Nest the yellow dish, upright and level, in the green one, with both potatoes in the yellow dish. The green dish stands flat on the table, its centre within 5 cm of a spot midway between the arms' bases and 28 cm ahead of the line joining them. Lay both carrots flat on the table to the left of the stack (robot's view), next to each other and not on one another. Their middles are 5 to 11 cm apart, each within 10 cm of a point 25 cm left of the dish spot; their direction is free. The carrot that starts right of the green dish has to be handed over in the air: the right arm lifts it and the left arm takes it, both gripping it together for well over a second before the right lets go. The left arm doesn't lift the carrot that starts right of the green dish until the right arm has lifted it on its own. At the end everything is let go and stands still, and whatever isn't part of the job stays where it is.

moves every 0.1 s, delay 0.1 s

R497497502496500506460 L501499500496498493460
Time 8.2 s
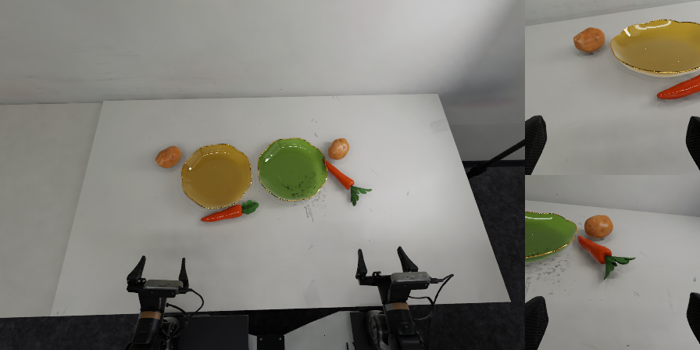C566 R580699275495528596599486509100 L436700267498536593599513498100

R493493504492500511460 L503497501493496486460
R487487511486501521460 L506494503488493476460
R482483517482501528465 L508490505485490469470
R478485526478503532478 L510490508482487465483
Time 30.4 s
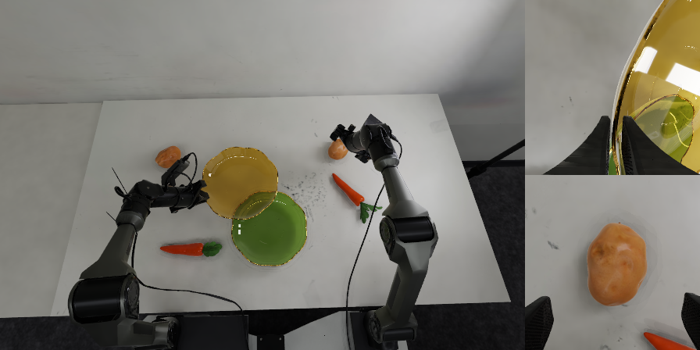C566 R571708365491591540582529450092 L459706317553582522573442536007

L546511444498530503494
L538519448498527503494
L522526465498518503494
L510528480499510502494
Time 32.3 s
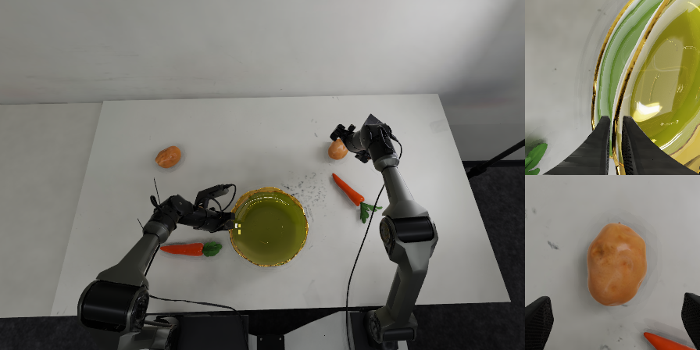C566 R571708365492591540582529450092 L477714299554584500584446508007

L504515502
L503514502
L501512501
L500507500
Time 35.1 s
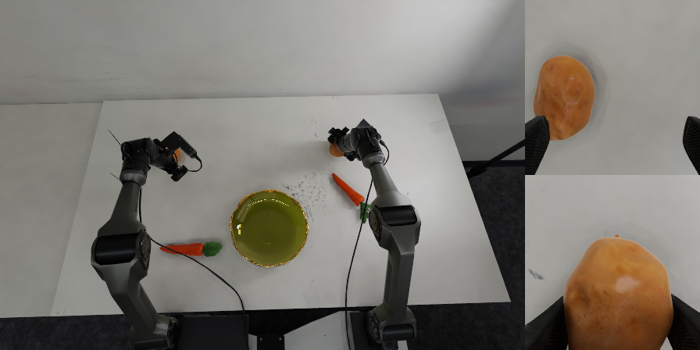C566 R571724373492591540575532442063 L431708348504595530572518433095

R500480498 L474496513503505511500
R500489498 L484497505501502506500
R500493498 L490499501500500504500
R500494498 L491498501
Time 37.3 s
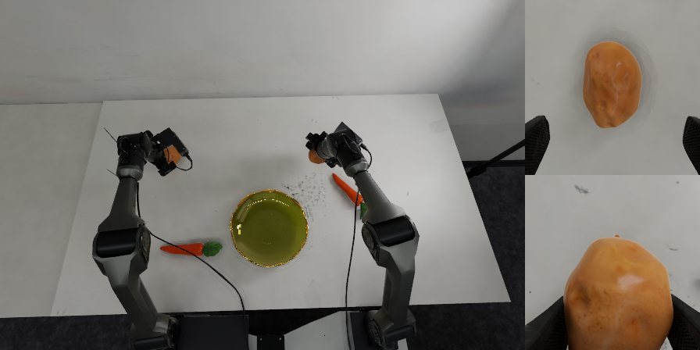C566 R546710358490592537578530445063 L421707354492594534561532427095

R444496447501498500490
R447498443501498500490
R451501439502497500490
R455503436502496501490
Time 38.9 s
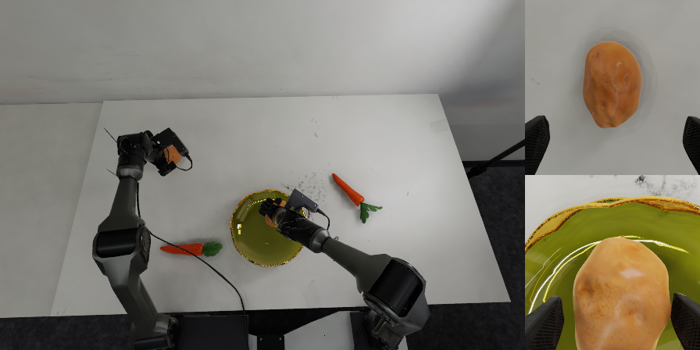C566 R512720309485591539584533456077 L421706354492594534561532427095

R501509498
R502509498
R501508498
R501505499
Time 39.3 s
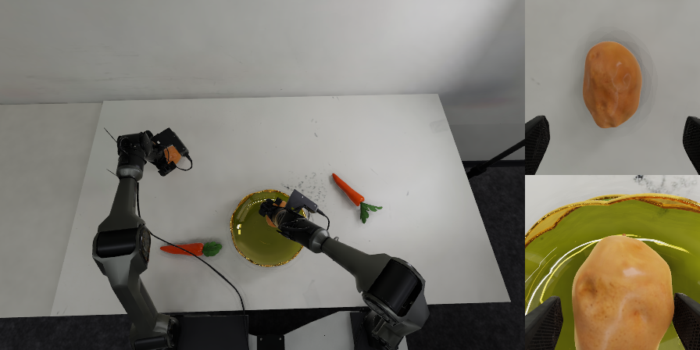C566 R512722309485591538584533456078 L421706354492594534561532427095

R501502500
hold
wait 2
R501490497 L500507503500499499500
R502480493 L499514507501498499500
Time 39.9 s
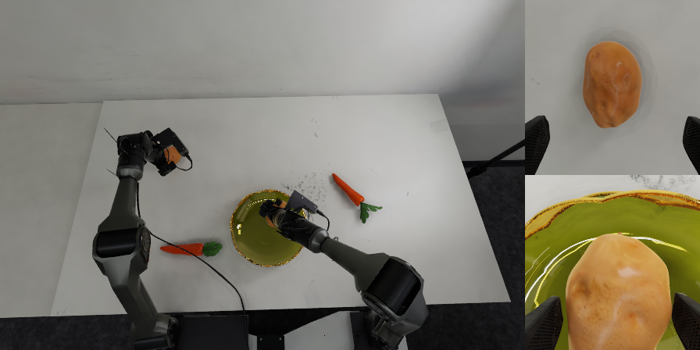C566 R513723309485591538584532456078 L421707354492594534561532427095

R515462493499495496487 L498526512501497498500
R526448494498490493487 L497533518502496498500
R542458507497482489493 L497538521502495498500
R552473518495476487500 L497538522502495497500
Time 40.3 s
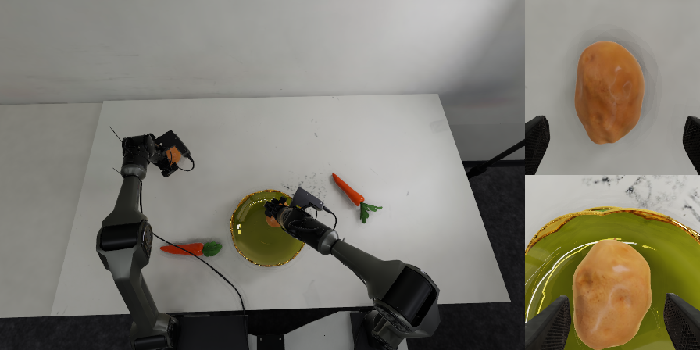C566 R517713308486592536587529460066 L420715356492594532563530429095

R558489523494472486500 L498531520503495498500
R559493523493469487500 L498524517503496498500
R558495519494468490500 L500512513503497498460
R557496517494467492500 L500503509503499499460
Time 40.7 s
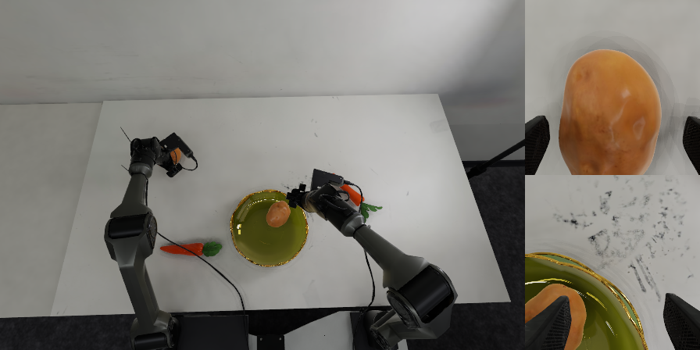C566 R536710315491596527598513485066 L419727361492595532567528431089

R556498513495467494500 L500498506503499499460
R555499512496466495500 L501497505503499499460
R555500509497466496500 L501498505503499499460
R555502506498466497500 L501498505503499499460
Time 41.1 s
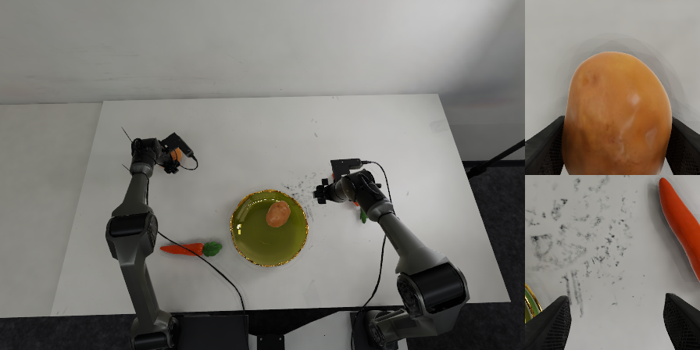C566 R556711320491598518598506519066 L419728362492594532567529432065

R555503504499466499500 L501493503502500499460
R554504502500466500500 L500488501
R543504499501471500500 L500476500
R533502498502477500500 L500465499
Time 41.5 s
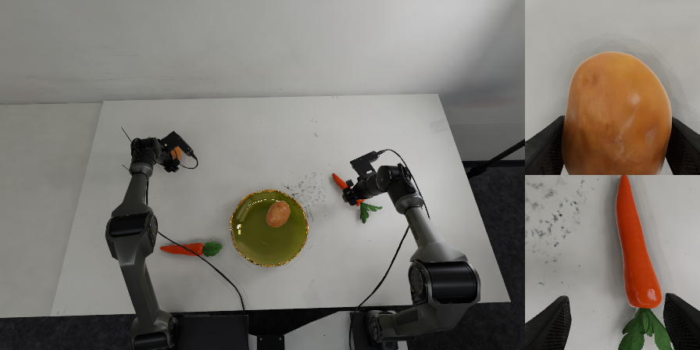C566 R576712321487598514586504552066 L419726363493594534568530433065

R516500498501486501500 L501464497
R505500498500493501500 L501469497
R498500498499496501500 L501481496
R497500498 L500490496
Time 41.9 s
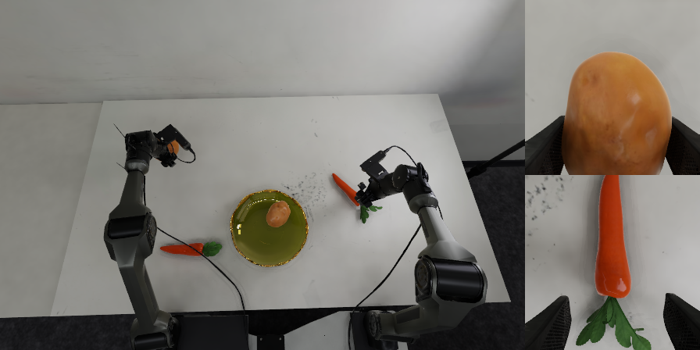C566 R583713321486598514577502564066 L419717363493593535568530433065

R497500498 L500494497
R497499498 L500494497
R498499499 L500494497
R498499499 L500495497
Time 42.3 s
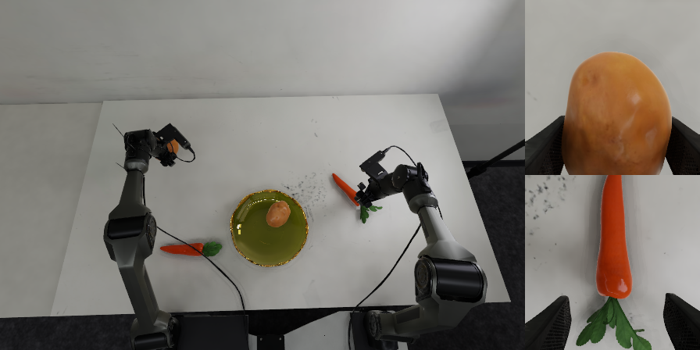C566 R582713321485598513576503565066 L419717363493594535568530433065

L500496498
L500496499
L500497500
hold
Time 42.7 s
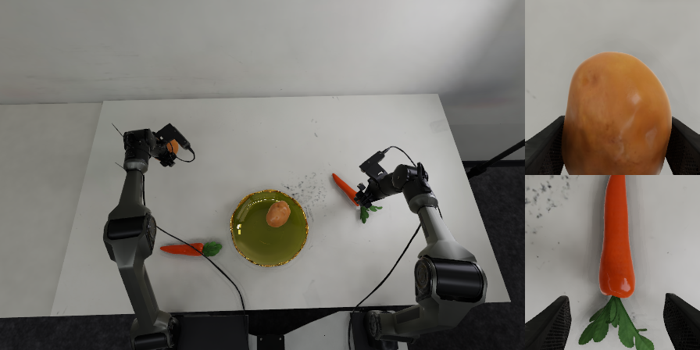C566 R582713320485598513576504565066 L419716363493594534568529433065

hold
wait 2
R500505501 L510499498
R500512501 L519497495
R500525502 L542494488499501500490
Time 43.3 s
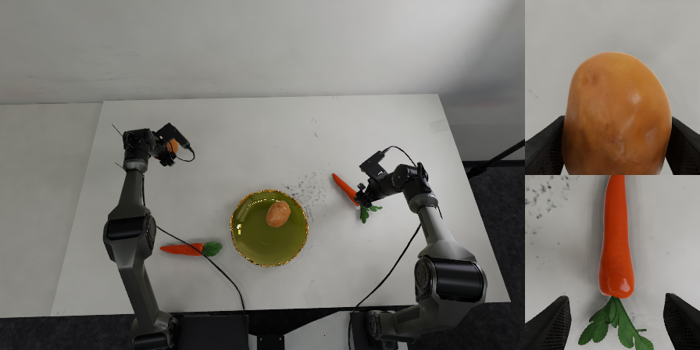C566 R582713320484598513576504565066 L420715362493594534568529433065

R499537503 L563494483498502500490
R498542505 L577493477498503500490
R497542506 L580493472498502500490
R497534506 L577494466498502500490
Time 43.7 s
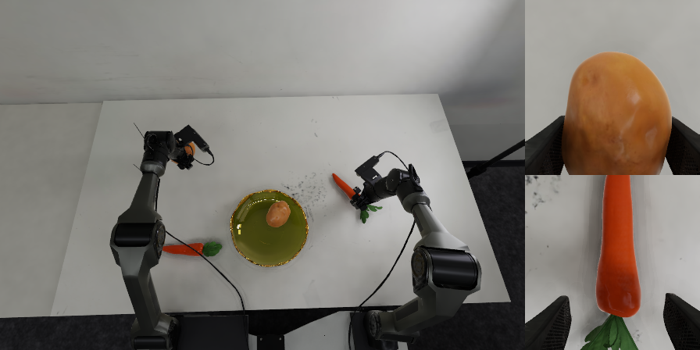C566 R582722321484598511576505565066 L436712358494594532567528431065

R497527505 L573494462
R498516503 L569496457499502501490
R499509501 L567497453500502501490
R500505500 L563498448501503501490
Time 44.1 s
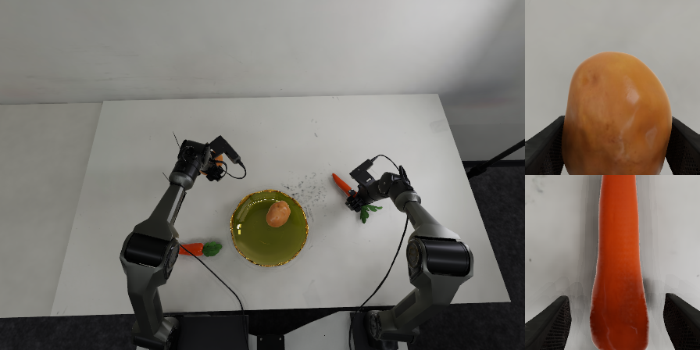C566 R580731322484598512576505565066 L463708344494595530565526429064

R500504499 L560499445501503501490
R500504499 L555501441502504500490
R500503499 L551503437502504500490
R500503499 L546505433503504500490
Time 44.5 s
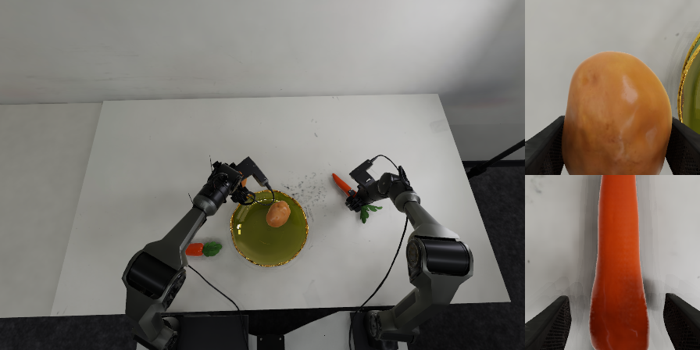C566 R580732323484598512576504565066 L483706325493595530562528427064

L541506430503504499490
L534509428503505499490
L528512428503506498490
L519522444503505498490
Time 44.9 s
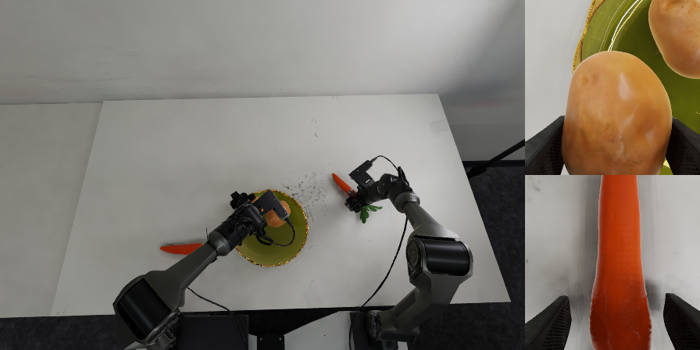C566 R580732322484598512576504565066 L495706305495594533559529425064

L513531461502504499490
L507535480
L504535491
L503530496
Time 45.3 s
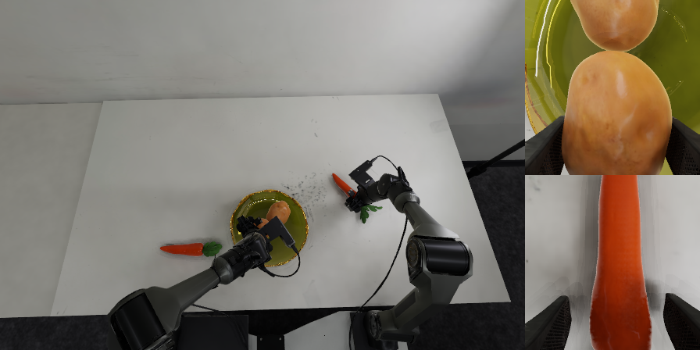C566 R580732322484598512576504565066 L499714289497594535556531423064

L503525498
L502517498500501500516
L502513497500502500516
L501510497500502501514
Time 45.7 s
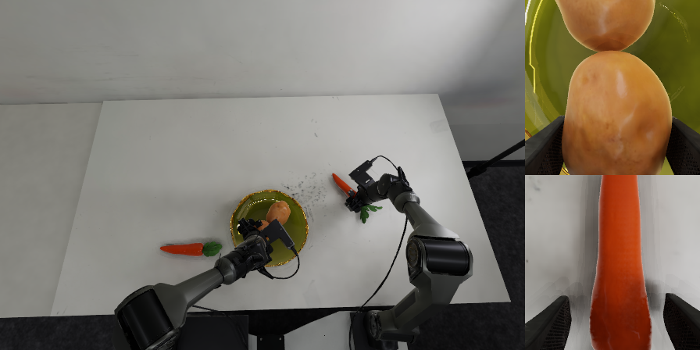C566 R580732322484598512576504565066 L500719289498593536557531424066

L501510497
L501509496
L501509496
L500508497
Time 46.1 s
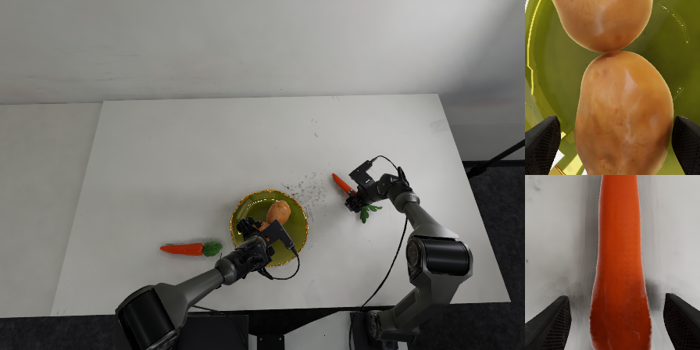C566 R580732322484598512576504565066 L500720289498593537556531424079

L500505498
L500503499
hold
hold
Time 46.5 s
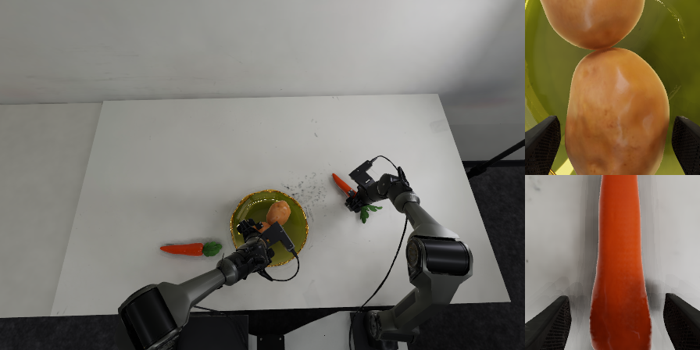C566 R580732322484598512576504565066 L500721289498593536555531423079

hold
hold
R500499500500501500460 L499490497
R500500500500501500460 L499481494
R500500500500501500460 L496462487496496498479
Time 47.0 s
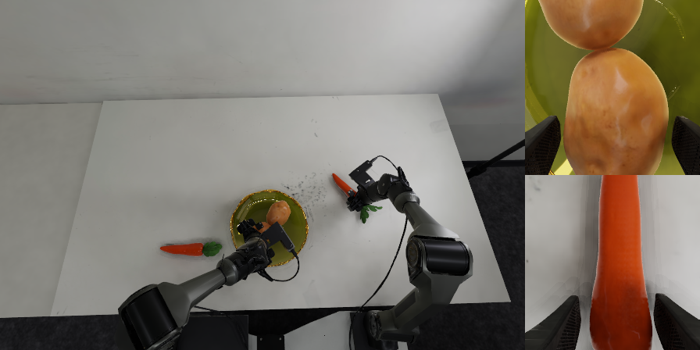C566 R580732322484598512576504565045 L500721288498593536555531423079

R501500500500501500464 L493445481493492497479
R501500500500501500465 L492455481484485493489
R501500500500501500465 L491473482478480490500
R500491500500501500465 L494488486473478486500
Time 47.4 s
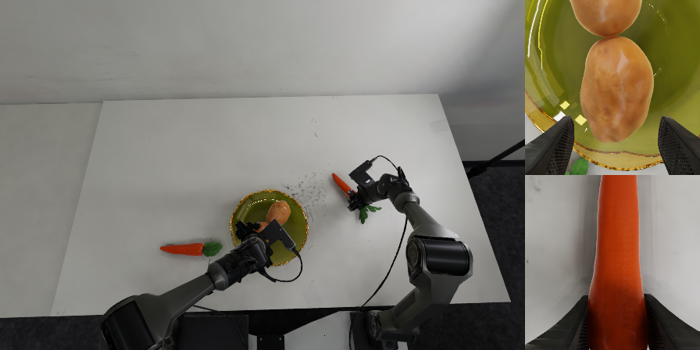C566 R580732322484598512576504565035 L499708284499596528564522426059

R500482500 L500491489472477482500
R485466499500503506490 L508488493473479478500
R470453498500505511490 L514485496474480476500
R448456497499509520490 L519481502476481474500
